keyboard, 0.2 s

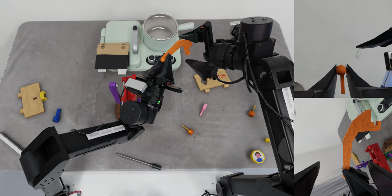R 111 484 372, -71 46 54, 30 88 -36, 80. L 57 510 362, 33 -43 84, 71 -47 -52, 11. Camera 873, 0 91 42, 100 0 0

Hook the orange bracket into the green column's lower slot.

R> d17 f2 i8 q6 l3 z11 L> x11
